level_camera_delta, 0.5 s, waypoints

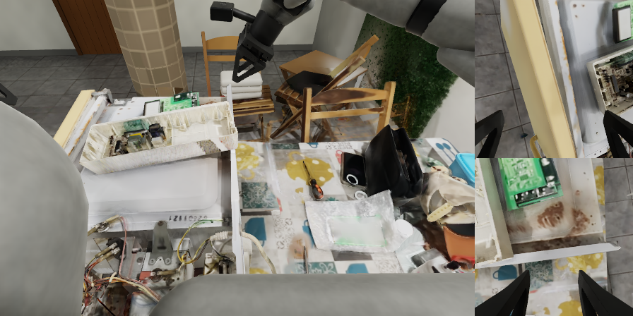R 3 251 510, -50 87 5, 7 -2 100, 43. L -418 229 343, 40 82 41, 92 -37 -14, 90. Base. Camera 649, 0 72 69, 100 -1 0

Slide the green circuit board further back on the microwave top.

R643536495499534512510 L507503503500505503492 B500500500
